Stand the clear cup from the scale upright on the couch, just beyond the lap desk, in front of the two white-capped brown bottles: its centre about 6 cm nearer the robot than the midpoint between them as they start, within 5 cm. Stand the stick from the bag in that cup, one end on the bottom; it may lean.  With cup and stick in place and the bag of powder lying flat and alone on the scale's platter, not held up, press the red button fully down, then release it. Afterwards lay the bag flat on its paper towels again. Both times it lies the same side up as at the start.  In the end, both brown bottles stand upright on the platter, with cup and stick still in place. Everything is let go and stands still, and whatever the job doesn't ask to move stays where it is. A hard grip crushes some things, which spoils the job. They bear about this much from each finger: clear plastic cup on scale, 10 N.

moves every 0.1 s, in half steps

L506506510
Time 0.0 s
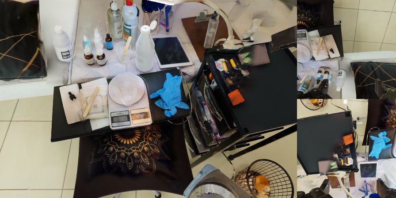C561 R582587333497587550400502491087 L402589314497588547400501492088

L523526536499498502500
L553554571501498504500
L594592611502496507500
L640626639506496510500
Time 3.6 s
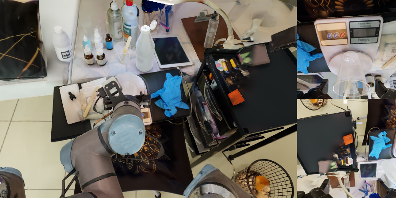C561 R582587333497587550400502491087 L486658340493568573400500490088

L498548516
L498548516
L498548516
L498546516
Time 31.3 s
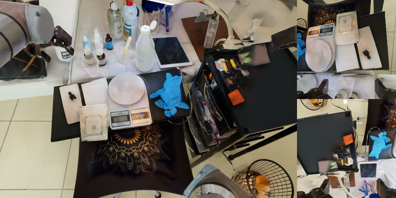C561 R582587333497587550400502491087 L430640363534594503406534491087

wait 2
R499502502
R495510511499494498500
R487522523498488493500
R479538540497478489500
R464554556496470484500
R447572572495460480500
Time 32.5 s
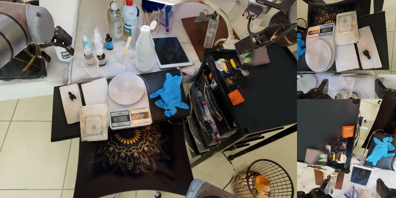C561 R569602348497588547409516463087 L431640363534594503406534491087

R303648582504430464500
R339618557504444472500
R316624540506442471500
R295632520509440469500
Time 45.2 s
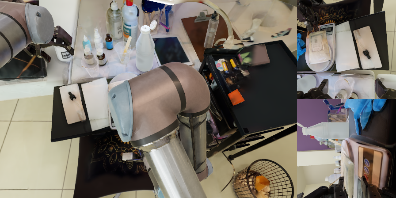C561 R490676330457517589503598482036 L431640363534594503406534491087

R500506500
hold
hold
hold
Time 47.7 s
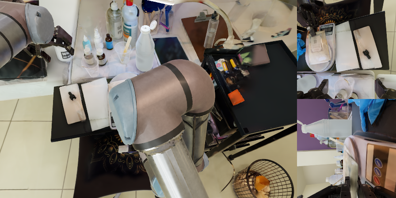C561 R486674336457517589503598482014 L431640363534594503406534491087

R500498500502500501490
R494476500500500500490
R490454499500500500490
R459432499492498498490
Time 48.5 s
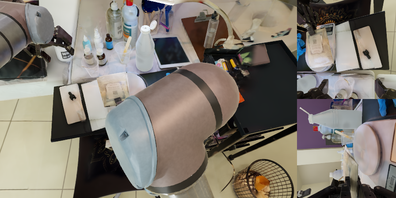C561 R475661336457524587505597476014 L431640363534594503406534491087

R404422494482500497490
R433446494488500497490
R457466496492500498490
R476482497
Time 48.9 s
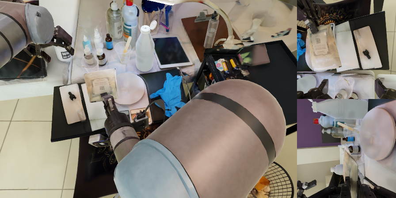C561 R466654335457529586506595470014 L431640363534594503406534491087

R488492499
R494496498
hold
hold
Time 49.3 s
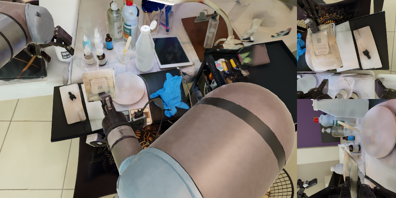C561 R464653335457530585506595470014 L431640363534594503406534491087

hold
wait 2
R492506500496502499490
R482512499494504498490
R471518498491506495490
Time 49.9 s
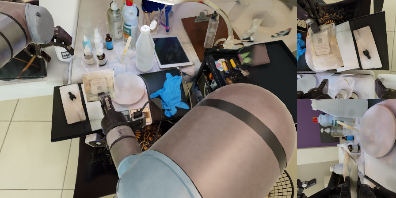C561 R464653335458531585506595468014 L431640363534594503406534491087

R463520498489508495490
R459522497487508494490
R457522496487508494490
R457522496487508494490
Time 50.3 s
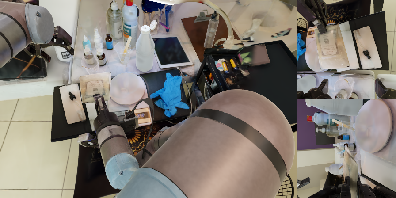C561 R459656335462536585507593463014 L431640363534594503406534491087

R459524497488508492490
R464528496488508492490
R466532497489508495490
R474538497493506496490
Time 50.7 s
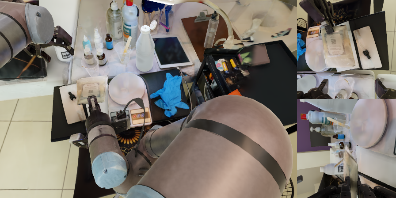C561 R454659334465542584508591459014 L431640363534594503406534491087

R482544497495504496490
R490548499
R496550499
R498548499
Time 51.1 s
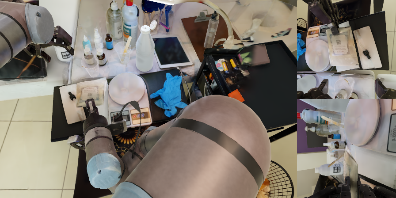C561 R453664334467543584509590457014 L431640363534594503406534491087

R502546501
R502542499
R504540499
R503538497500500500517
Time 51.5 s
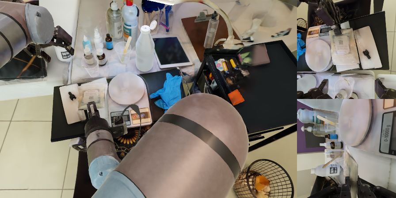C561 R453669334467543584509590457014 L431640363534594503406534491087

R503536497500500500517
R502536494500500500527
R502538494500500500526
R502540492500500500518
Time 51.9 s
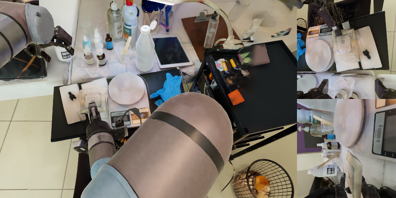C561 R453673334467543584509590457034 L431640363534594503406534491087

R503544490500500500509
R504540485
R508534477
R511524470
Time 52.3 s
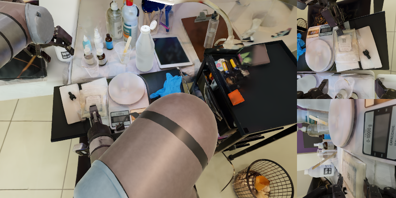C561 R454678332467543584508590457039 L431640363534594503406534491087

R515518463
R518502457
R519490453
R532454445
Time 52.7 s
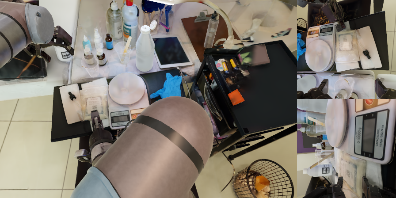C561 R455678327467543584509590457039 L431640363534594503406534491087

R544418438498500499500
R575398455487502496506
R603386473477502494506
R626386494470504489511
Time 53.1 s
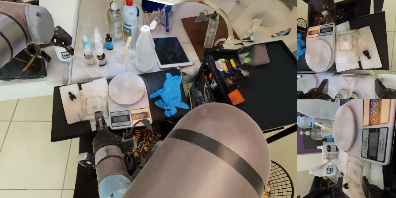C561 R463667322468547582509588453042 L431640363534594503406534491087

R643388509464504488511
R614418509472504490511
R619420512470504489510
R623418514468504489506
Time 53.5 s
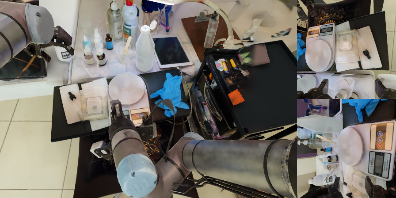C561 R478655324472559576512581442052 L431640363534594503406534491087

R636408517464504488510
R646400520461506489506
R617422514469504491510
R618420514469504491510
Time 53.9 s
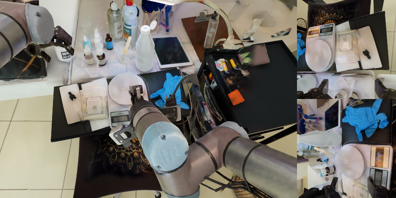C561 R493644326476571567514571431060 L431640363534594503406534491087

R620414515469504491506
R632404518465504490510
R644396521464504488506
R612418515471504492510
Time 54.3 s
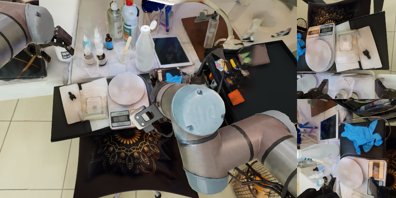C561 R509633329481580557516560421067 L431640363534594503406534491087

R617414514471504492510
R620412515469504491506
R632402518465504490510
R644394521464504488506
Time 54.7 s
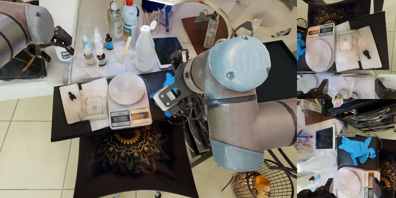C561 R523622332485587546516548414075 L431640363534594503406534491087

R612416517471504492509
R614414515469504491509
R618410516469504491505
R614416517469504491507
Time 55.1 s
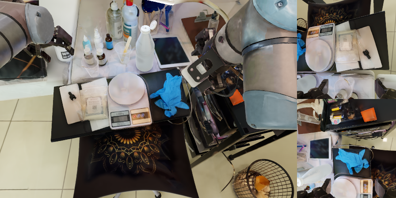C561 R538611334489593535517536408084 L431640363534594503406534491087

R607420517471504492500
R578442511479502494500
R552464508487502496500
R528480504492500498500
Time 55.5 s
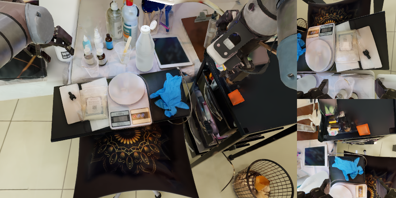C561 R548604335492596526516527405087 L431640363534594503406534491087

R514492502
R508496502
hold
hold
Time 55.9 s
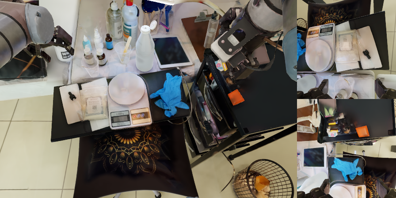C561 R549603336493597525516526405087 L431640363534594503406534491087

hold
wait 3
L501502504498496499500
L500506515497490503500
L502514530492480506500
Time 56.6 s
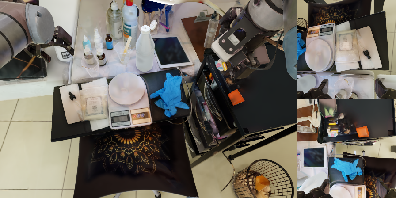C561 R549603336493597525517526405087 L430641364534594503406534489087

L503524549489470511500
L506534568484458518500
L510544584483448522500
L512552597482438526500
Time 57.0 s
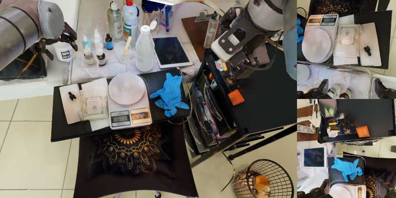C561 R549603336493597525517526405087 L431644371527596502408527473087

L516560606484430529500
L520566614485426531500
L522568614487424532500
L525570613491424533500
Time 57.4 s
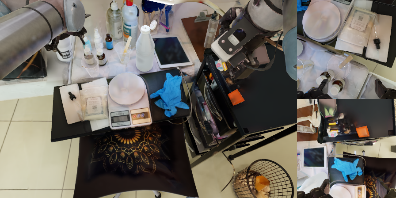C561 R549603336493597525516526405087 L433652384514599502418513445087

L526568607493426531500
L526564599496432528500
L526556586499440525500
L522546570503450519500
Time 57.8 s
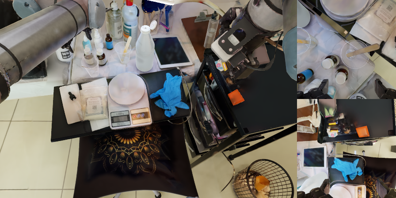C561 R549603336493597525516526405087 L436660396501600502436502423087

L517534550502464515500
L512522532502476509500
L507514519500486506500
L504508509501492504500
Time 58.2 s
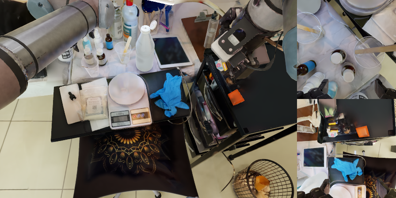C561 R549603336493597525516526405087 L437663401496600502446500416087

L503504505
hold
hold
hold
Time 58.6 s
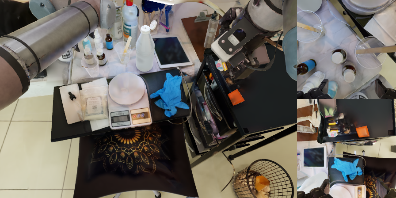C561 R549603336493597525516526405087 L438663401495600503447500415087

hold
hold
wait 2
L500506500501500498460
L499512502501500498460
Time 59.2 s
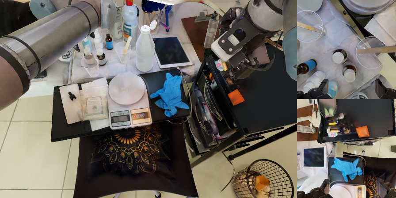C561 R549603336493597525516526405087 L438663401495600503447500415087

L499520502501500498460
L500526500
L498530499498500499473
L500532500498500499487
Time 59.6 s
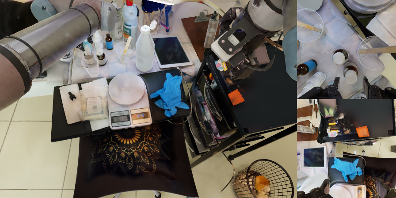C561 R549603336493597525517526405087 L438666402496600503447501415047

L498534499
L498538499
L499540498
L499542498
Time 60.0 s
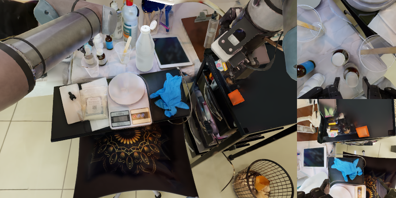C561 R549603336493597525517526405087 L438670402496600503447500415046

L499534498
L499524498
L499516498500500500474
L499510498500500500474
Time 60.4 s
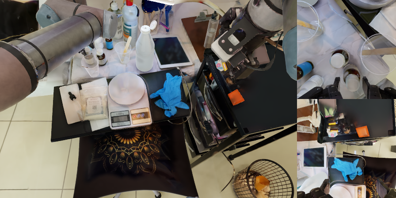C561 R549603336493597525517526405087 L438673402496600503447500415046

L499506498500500500474
hold
L499500498500500500488
L499496498500500500492
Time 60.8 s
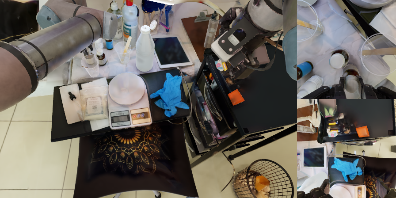C561 R549603336493597525517526405087 L438673402496600503447501415028

L499472498498500499492
L498450499498500501492
L500408500
L503370503
L513348497
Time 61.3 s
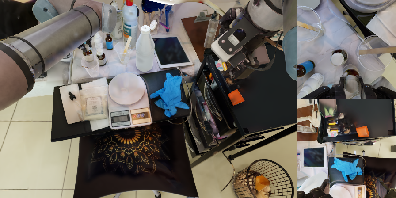C561 R549603336493597525517526405087 L438666402496600502447499415028

L523336492
L530350488
L533368484
L526406489
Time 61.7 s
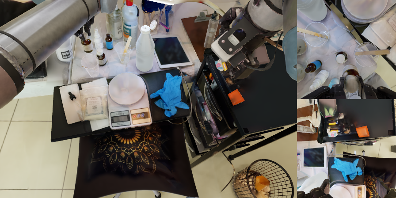C561 R549603336493597525517526405087 L441649400495600502447499415028

L519436493
L509460496
L505474497
L502482499
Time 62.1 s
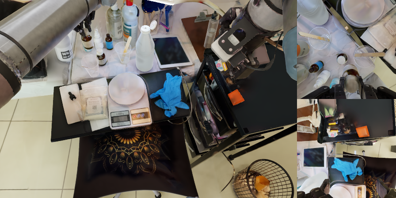C561 R549603336493597525517526405087 L442644399495600502447499415028

L502486501
L502488501
L502492501
L502496501
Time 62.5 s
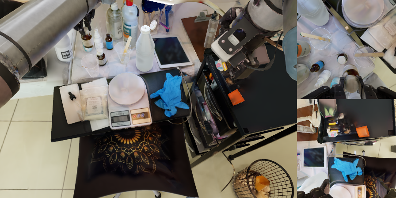C561 R549603336493597525517526405087 L443642399495600502447499415028

hold
hold
hold
hold
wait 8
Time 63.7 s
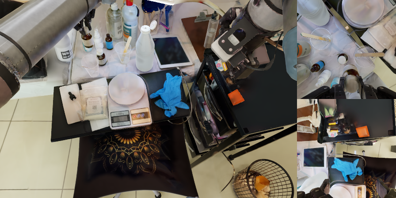C561 R549603336493597525517526405087 L443642400495600502447500415028

hold
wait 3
L527504487502506501490
L596514448504518501490
L683528387506536502490
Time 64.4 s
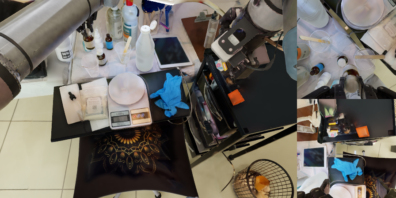C561 R549603336493597525517526405087 L447644397495600503445499417028

L668522395506532502490
L717536340508544502490
L663526371506534502490
L685538329506542500490
